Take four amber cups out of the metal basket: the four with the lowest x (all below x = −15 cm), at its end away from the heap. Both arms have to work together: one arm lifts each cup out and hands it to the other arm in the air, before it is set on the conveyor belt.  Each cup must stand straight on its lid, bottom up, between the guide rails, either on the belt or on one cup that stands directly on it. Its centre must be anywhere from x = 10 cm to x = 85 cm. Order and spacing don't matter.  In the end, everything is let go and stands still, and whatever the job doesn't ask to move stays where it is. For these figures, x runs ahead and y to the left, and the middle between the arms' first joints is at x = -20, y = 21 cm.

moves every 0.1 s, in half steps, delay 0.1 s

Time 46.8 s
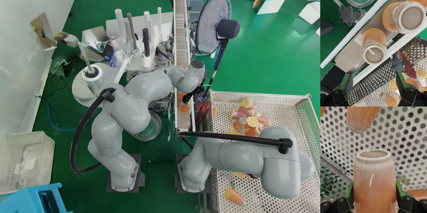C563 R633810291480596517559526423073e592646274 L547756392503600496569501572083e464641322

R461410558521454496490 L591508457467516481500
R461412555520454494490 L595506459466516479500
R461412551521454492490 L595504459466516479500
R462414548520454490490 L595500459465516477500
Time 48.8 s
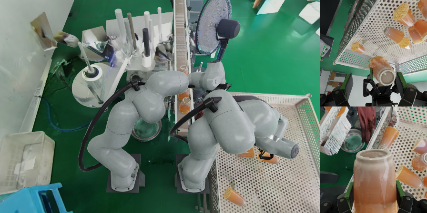C563 R618765337468579552591511539073e551632304 L597749361530577444585505553083e480660338

R490456530511492491490 L559452482477506479505
R490456530509492492490 L559454482480506479500
R489458528509494492490 L557456481480506479500
R492458524507496493490 L550458483481506481500
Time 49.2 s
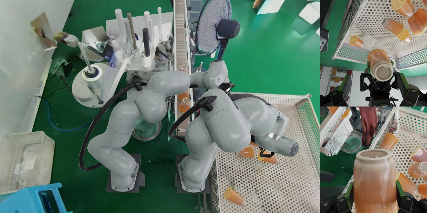C563 R617762341468578554589505545073e548632305 L603745358532573440586503551087e482663339

R493460523506496494490 L545460486482504483500
R494462520506498494490 L543462490482504483500
R494464520506498494490 L540462489482504483500
R494464520507498496490 L540462489480504484500
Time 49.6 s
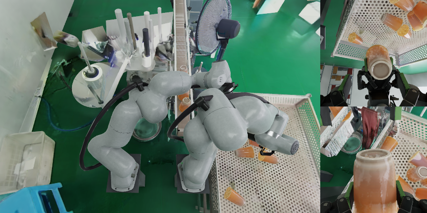C563 R617760343468578554588503548073e546632306 L606744356533572439587502550087e483664340

R494464520507498496490 L539464490480502484500
R496468517505500497490 L535466492483502485500
R497470514 L530470495484502486500
R497472514 L528470496484502486500
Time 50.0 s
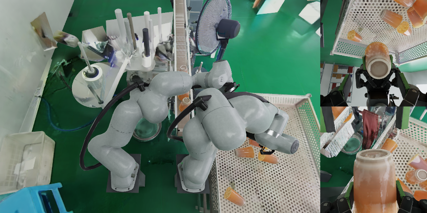C563 R617759344467577555587502549073e545632306 L607743355534571438587502549087e484665340

R496472512 L527470497484502486500
R496472512 L524472497484502486500
R498476508 L522476501488502489500
R499484503 L515482505494502490500
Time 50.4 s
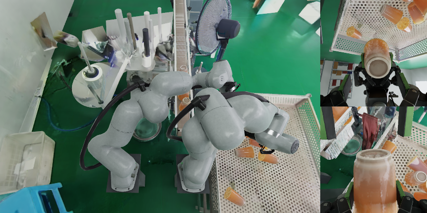C563 R616757345468576556587501549073e543632307 L610741354536566434587502549087e484667341

R500492500 L507486507496502493500
L501490506
R496504498 L497494502
R496508498
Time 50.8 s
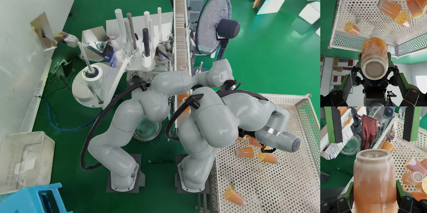C563 R617755345469577556587499549073e540633308 L611739355537564432587500549087e485669342

R496508498 L498500497
R499506498 L498502497
R500504500 L498502497
R503502501 L496502498
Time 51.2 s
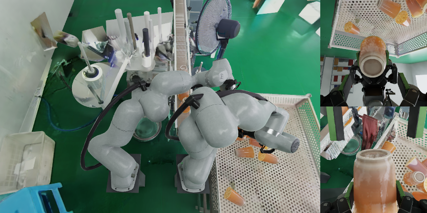C563 R616755345469577556587500549073e540633308 L611739355537564432588500548087e485669342

R504502502 L496502498
R504502502 L496502498
R504502502 L496502498
R504502502 L496502498
R504502502 L496502498
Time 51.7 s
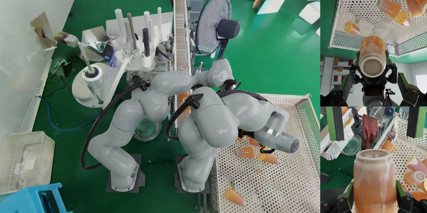C563 R616755345469577556587500548073e540633308 L611739355537564432588500548087e485669342

R504502502
R504502502
R504502502
R504502502
hold
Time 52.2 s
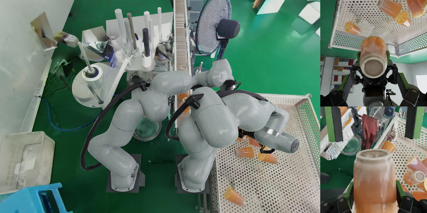C563 R616756345469577556588500548073e540633308 L611739355537564432588501548087e485669342

hold
hold
hold
hold
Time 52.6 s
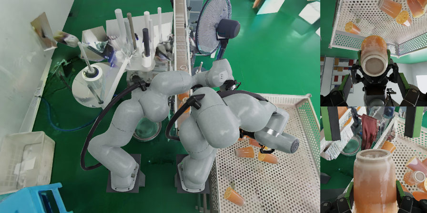C563 R616756345469576556588500548073e541632308 L611739354537564432588501548087e484668342

L500502504
L502502503
hold
hold
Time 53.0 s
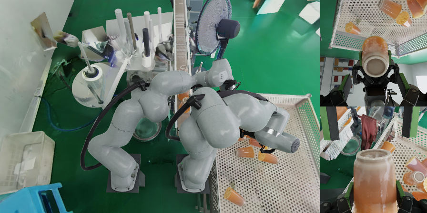C563 R616756345469577556588500548073e541632308 L610739355537564433588501548087e484668342

hold
L506518491499500498500
L512536481495500496500
L519546469492500495500
L524550459491500494500
L531550455494500494500
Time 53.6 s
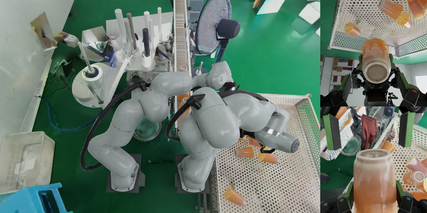C563 R616756345469577556588500548073e541632308 L611743353537564432587501549087e485668341

L537548453494502494500
L532532464494502494500
L525518480494502494500
L519508493496500493500
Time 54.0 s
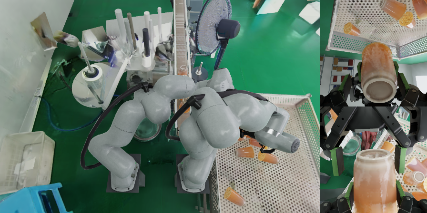C563 R616756345469577556588500548073e541632308 L614750346537563432587502549087e487670341

L516502499496500493500
L513500499496500493488
L512502497494502494488
L512502497495500496460
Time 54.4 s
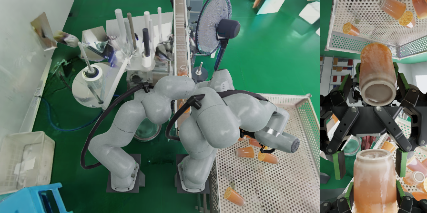C563 R616756345469577556587500548073e541632308 L614750346538563432587501549082e487670341

L511502498495500496467
L509500499496500498469
L503500493497502499477
R498498501500500500515 L501500494497502499477
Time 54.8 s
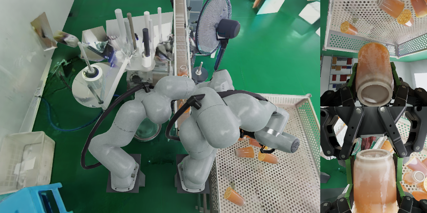C563 R616756345469577556588500548073e541632308 L616750346539561431587500549066e488671341

R498498501501500502515 L500500496498502501477
R497496502501500502515 L500500496
R497498502501498502512 L500498496
L500492500
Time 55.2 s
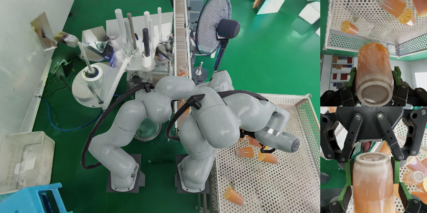C563 R617755346469577556587500548088e541632308 L616752345539560430587501549066e488672342

R496502498 L500484504
R498502497 L500484504
R498504497 L498488504
R498504497 L497494502
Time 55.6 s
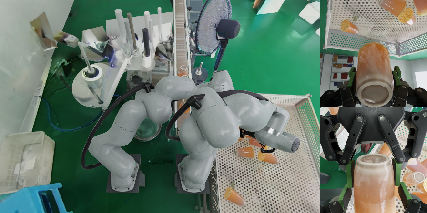C563 R616755346468576556587500549088e541632308 L617751345539560430587500549066e488673342

R498504497 L496498500
R498504497 L494500499
R511500469 L494500499
R525498442 L493500500
R537494423500502500500 L493502500
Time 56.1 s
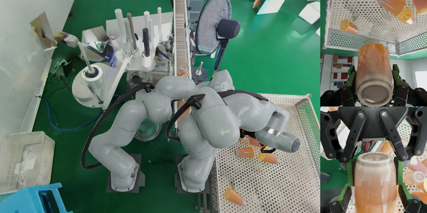C563 R617756343468577555587501549088e542632307 L617750345539560430587500548066e488673342

R542498417495510508500 L477502505
R541504418488518515500 L461500510
R532514428481526522500 L447500514504498507490
R528520435474530526500 L438496518507498507490
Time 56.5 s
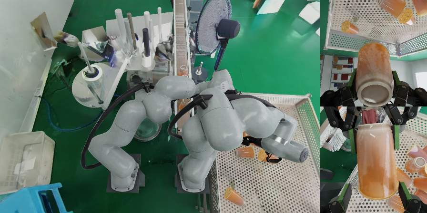C563 R622756331469579553590506543088e546632305 L615750346538561431587500549066e487671341

R524528440471534525500 L433494518511496510490
R522536441468536525500 L431494518515496512490
R520542442467538523500 L432496516517496515490
R518546442465538524500 L434498515517494515490
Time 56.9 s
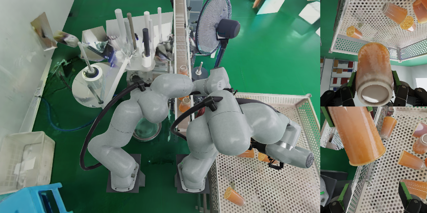C563 R623759322467582548594524524088e551631302 L607749349536566434587502549066e483665340

R519548443466538521500 L437500516518490517490
R519548443465538520500 L438502518517490515490
R520548445467540519500 L439502519517490515490
R519548443466540517500 L439502519518490514490
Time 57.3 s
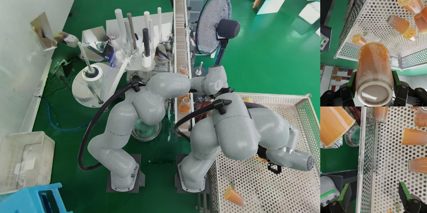C563 R624767311465586538592539496088e557631298 L597748352530575441586505551066e479657335

R519548443466540517500 L440502521518488514490
R519548443465540515500 L440500521518488514490
R520548445466542514500 L440500521520488516490
R521548447466542514500 L440500521521490515490
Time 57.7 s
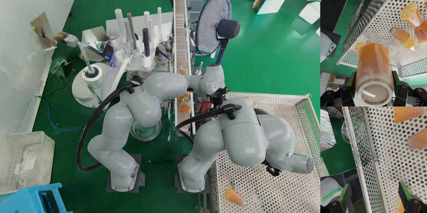C563 R625773302464589529584544469088e563632293 L589748355526581448584507554066e475651331

R521548447467542511500 L442500520520490513490
R521548447466542510500 L443500519520490513490
R519548448468542509500 L443500519520490513490
R518548446468542509500 L443500519522490512490
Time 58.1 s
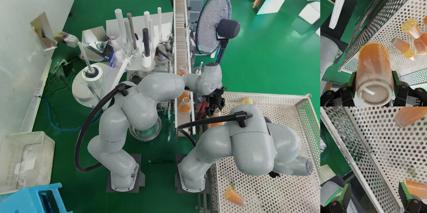C563 R626779294464591522573542447088e568633288 L582747357522587455582509557066e472647327

R519548443468544506500 L445500518522490512490
R519550443467544504500 L445498518522490512490
R519550443467544504500 L445498518522490512490
R518550446467544504500 L446498520524490511490
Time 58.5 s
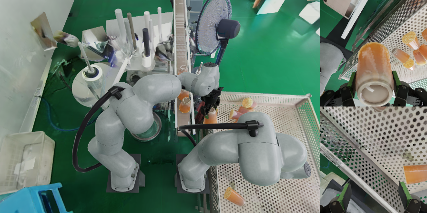C563 R627786284463592512554532422088e574635281 L572747360517592465579509561066e468643322

R520550449468544501500 L446498520524490511490
R521550451467544500500 L445498518524490511490
R521550451466542498500 L447496517522490509490
R520548452466542498500 L447496517522490509490
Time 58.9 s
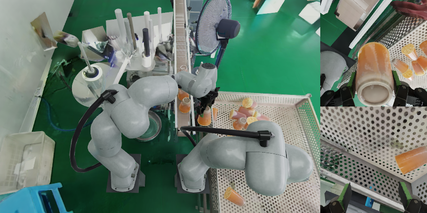C563 R628792276463593505536519409088e579638275 L565746363512596473576508564066e465640317

R520548452467542497500 L446498520522490509490
R520548449466542495500 L446500520522492509490
R520548449467542492500 L448504519524492508490
R520550449467544492500 L448506519524492508490
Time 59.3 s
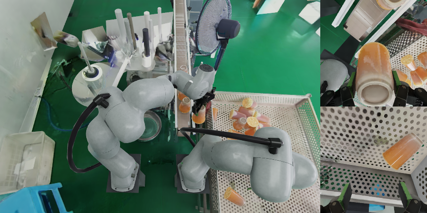C563 R629799266463593495511499401088e585642271 L556746366506598484572507569066e461637313

R520550449467542492500 L450512517524492508490
R520550449466542491500 L451516516524492508490
R520550449465542489500 L456522516521494508490
R519552451466542488500 L457526515519494504490
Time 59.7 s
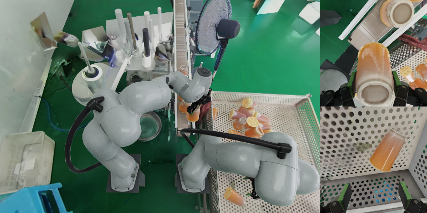C563 R630805258463592488491484402088e590645269 L549748369501600492570504572066e458635310

R516552454466540488500 L462530515514496503490
R515552460469538489500 L466532514510498501490
R514542473476528489500 L476524510508500497490
R512538481482520490500 L485518510508500497490
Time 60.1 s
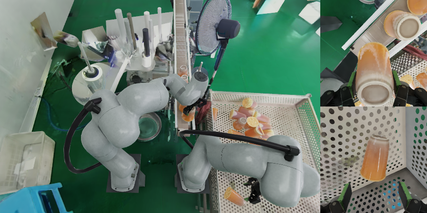C563 R630812250464591480469468410088e596650268 L543753370499600497568503574066e457635308

R509532485486514490500 L488512507506502499490
R509528487487512491500 L491508508506502499490
R508524490490510492500 L494506509505502497490
R507522493493508493500 L495506510507504496490
